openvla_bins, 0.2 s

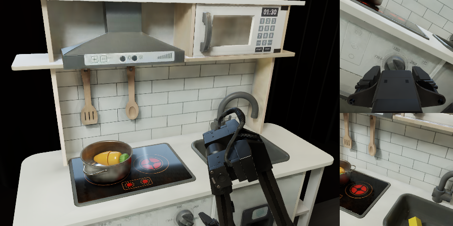R 50 248 614, -36 -24 90, 83 -52 19, 50. Camera 466, 3 -92 -39

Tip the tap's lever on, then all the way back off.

129 128 125 128 128 128 255
